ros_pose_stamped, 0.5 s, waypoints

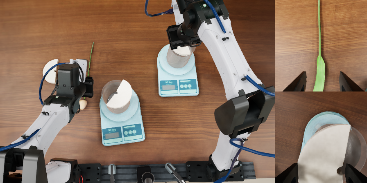R 423 -126 195, 24 6 -97, 23 -97 0, 55. L 337 215 66, 62 -7 -78, -11 -99 0, 37. Camera 29 29 889, 30 -2 -95, -2 -100 1
right_pose: {position: {x: 0.4226, y: -0.1256, z: 0.1954}, orientation: {x: -0.985, y: -0.114, z: -0.125, w: 0.016}}
right_gripper: {position: 0.0547}
left_pose: {position: {x: 0.3373, y: 0.2147, z: 0.0659}, orientation: {x: 0.943, y: -0.053, z: 0.329, w: 0.020}}
left_gripper: {position: 0.0374}

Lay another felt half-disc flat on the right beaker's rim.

right_pose: {position: {x: 0.4261, y: -0.1210, z: 0.1722}, orientation: {x: -0.987, y: -0.124, z: -0.101, w: 0.014}}
right_gripper: {position: 0.0143}
left_pose: {position: {x: 0.3643, y: 0.2153, z: 0.0175}, orientation: {x: 0.965, y: -0.046, z: 0.257, w: 0.013}}
left_gripper: {position: 0.0278}
